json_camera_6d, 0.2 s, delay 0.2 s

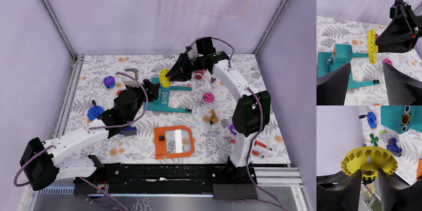R 53 -133 907, -82 10 57, 53 53 66, 28. L -30 -88 836, 35 -77 53, 85 4 -52, 51. Camera 965, -1 -51 -86
{"right": {"position": [0.053, -0.133, 0.907], "rotation": [0.235, -0.841, 0.487, 0.528, 0.532, 0.663], "gripper": 0.028}, "left": {"position": [-0.030, -0.088, 0.836], "rotation": [-0.379, -0.639, -0.669, 0.855, 0.036, -0.518], "gripper": 0.051}}

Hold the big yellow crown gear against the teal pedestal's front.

{"right": {"position": [0.033, -0.149, 0.894], "rotation": [0.196, -0.846, 0.496, 0.436, 0.528, 0.728], "gripper": 0.000}, "left": {"position": [-0.030, -0.088, 0.836], "rotation": [-0.378, -0.641, -0.668, 0.855, 0.037, -0.518], "gripper": 0.050}}
